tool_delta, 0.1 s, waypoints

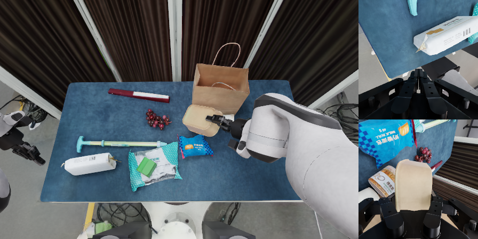R 131 708 304, -66 57 49, -61 -78 10, 48. L -533 723 150, 38 82 -42, 88 -46 -11, 1. Camera 874, -1 91 40, 100 1 0

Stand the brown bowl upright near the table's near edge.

R519537459502501501501 L500499500500500499499
